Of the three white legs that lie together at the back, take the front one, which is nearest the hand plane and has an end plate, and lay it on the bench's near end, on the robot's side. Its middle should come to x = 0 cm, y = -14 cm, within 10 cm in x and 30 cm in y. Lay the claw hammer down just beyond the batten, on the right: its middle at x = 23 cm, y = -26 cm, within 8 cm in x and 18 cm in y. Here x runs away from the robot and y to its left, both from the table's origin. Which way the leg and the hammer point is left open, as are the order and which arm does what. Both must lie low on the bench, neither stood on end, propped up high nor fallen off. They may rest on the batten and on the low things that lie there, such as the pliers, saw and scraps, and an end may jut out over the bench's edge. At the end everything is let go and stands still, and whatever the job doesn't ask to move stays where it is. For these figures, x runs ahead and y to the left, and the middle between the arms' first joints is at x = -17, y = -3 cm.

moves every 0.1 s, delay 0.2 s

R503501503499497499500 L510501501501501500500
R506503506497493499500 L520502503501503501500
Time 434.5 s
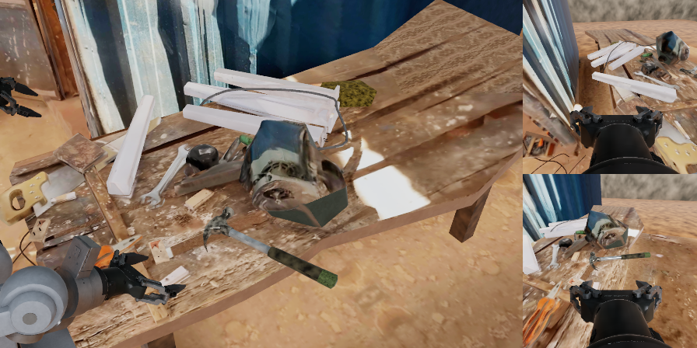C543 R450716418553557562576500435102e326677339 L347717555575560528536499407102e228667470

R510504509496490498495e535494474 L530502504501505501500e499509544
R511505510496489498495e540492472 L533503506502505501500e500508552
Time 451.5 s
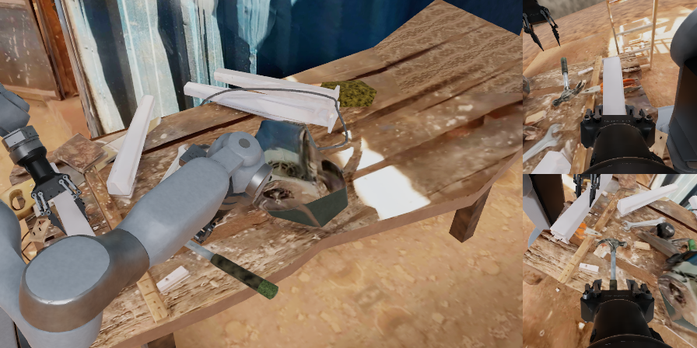C543 R465718445478591534555483582059e436638344 L388739465551568448417525451055e277670558

L496505500501500501508
L496504499
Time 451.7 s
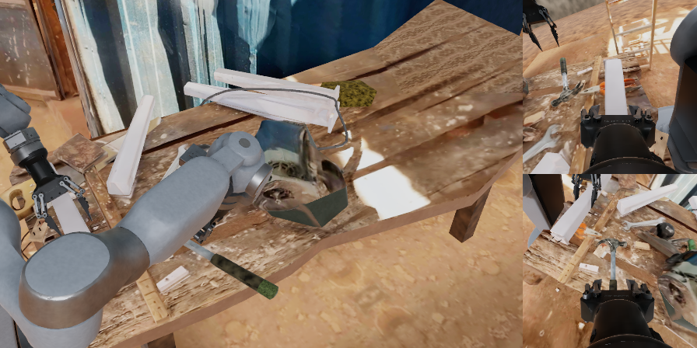C543 R465718445478592534555483582059e436637344 L388740465551568448416525451078e278670558

L496504499
L497503500
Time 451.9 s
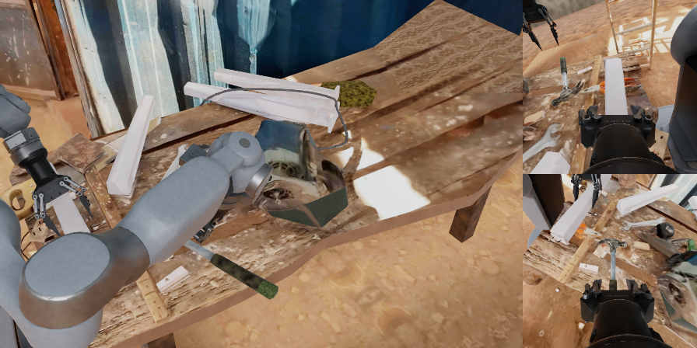C543 R465718445478592534555483582059e436637344 L388740465551568448416525451079e278670558

L498502500
L497494503
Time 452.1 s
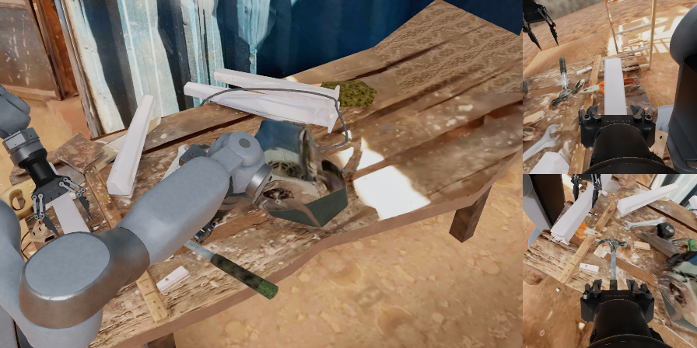C543 R465718445478592534555483582059e436637344 L387740465551568448416525452079e278671558

L495485505
L494473507
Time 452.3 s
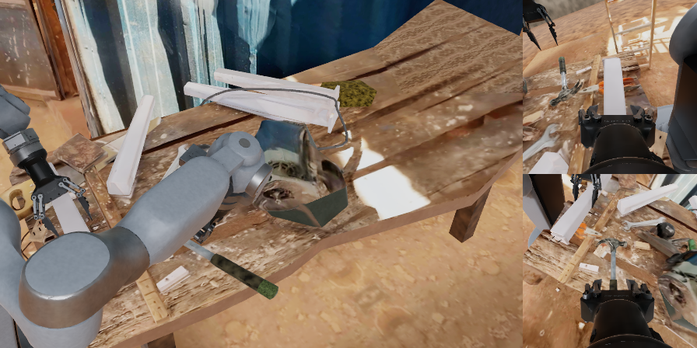C543 R465718445478592534555483582059e436637344 L387740465550569448416525451079e277670558

L494467508
L496474506
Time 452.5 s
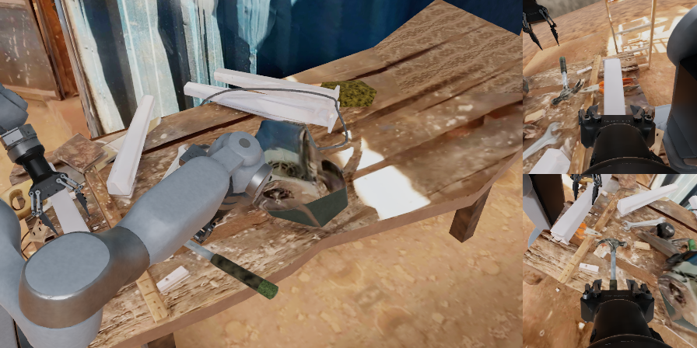C543 R465718445478592534555483582059e436637344 L385737466550569448416524451079e276668559

L496478504500500499505
L495479505500500500505
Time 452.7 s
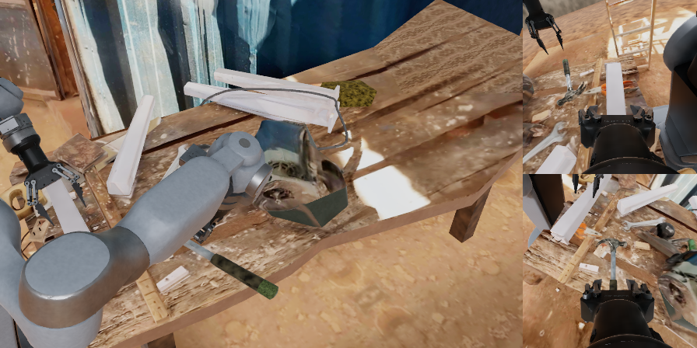C543 R465718445478592534555483582059e436637344 L384730468551569448416525451079e274663560

L496480505
L498483504
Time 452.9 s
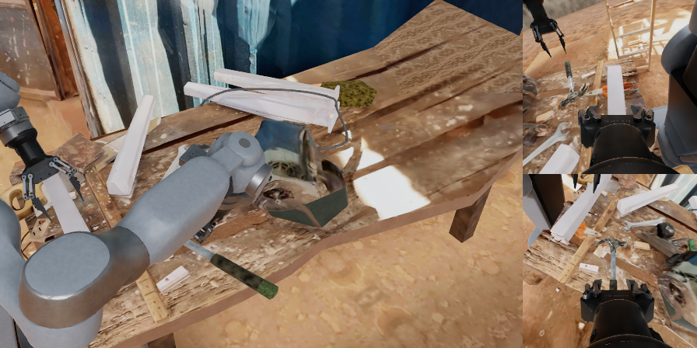C543 R465718445478592534555483582059e436637344 L383726469550569448416524451083e273661561

Re500493499 L498488503
Re500493499 L499490502
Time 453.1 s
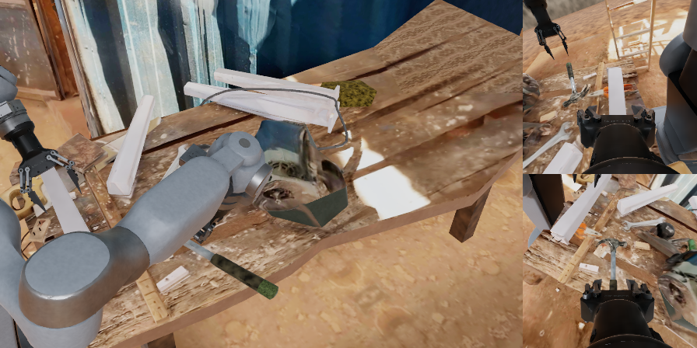C543 R465718445478592534555483582059e436636344 L382723470550569448416524451083e272658562

L498492502
L498492502
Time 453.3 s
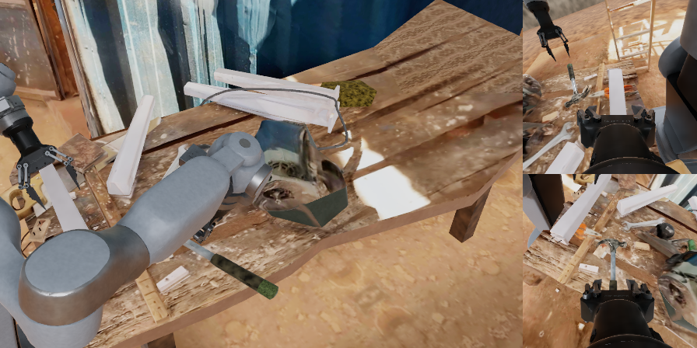C543 R465718445478591534555483582059e436636344 L382722471551569448416525451083e271657562

L499492502
L499492501
